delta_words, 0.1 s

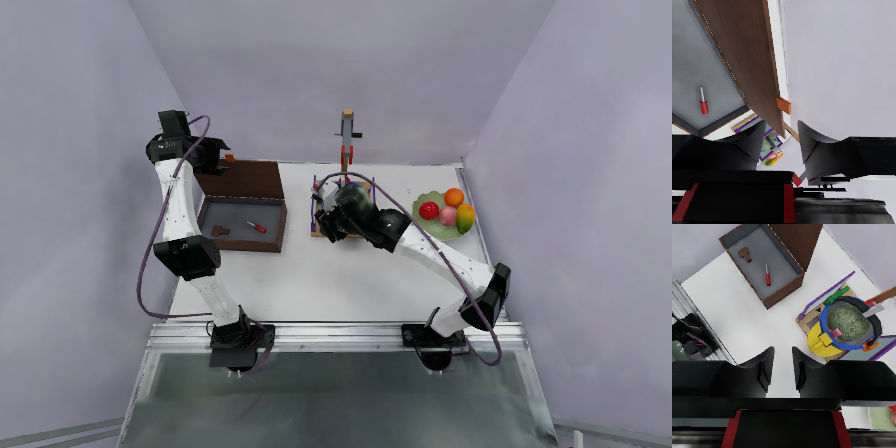R -17 698 394, -64 60 48, 61 1 79, 32. L -343 660 615, 1 75 66, 10 -66 75, 54. Camera 973, 1 87 50, 100 -2 0

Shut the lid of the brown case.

R right 37 down 16 near 11 tipnear 3 cw 3 tipright 4 open 1 L left 1 down 3 near 1 tipnear 1 ccw 2 tipright 4 close 1
